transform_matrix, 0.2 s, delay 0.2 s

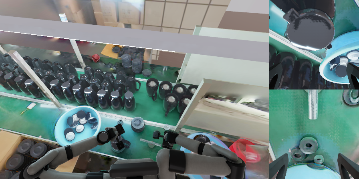R 208 -248 155, 0 -1 -100, 94 -34 1, 69. L 265 133 266, 29 17 -94, -47 88 1, 89. Camera -65 -4 1173, 62 -3 -79, -6 -100 -1
right matrix: 0.340 0.940 0.003 0.208 0.940 -0.340 -0.014 -0.248 -0.013 0.008 -1.000 0.155; gripper: 0.069
left matrix: -0.834 -0.471 0.286 0.265 -0.440 0.882 0.167 0.133 -0.331 0.014 -0.943 0.266; gripper: 0.089

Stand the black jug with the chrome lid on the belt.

right matrix: 0.337 0.942 0.009 0.210 0.942 -0.336 -0.009 -0.246 -0.005 0.011 -1.000 0.156; gripper: 0.070
left matrix: -0.822 -0.488 0.292 0.263 -0.459 0.873 0.167 0.129 -0.336 0.003 -0.942 0.255
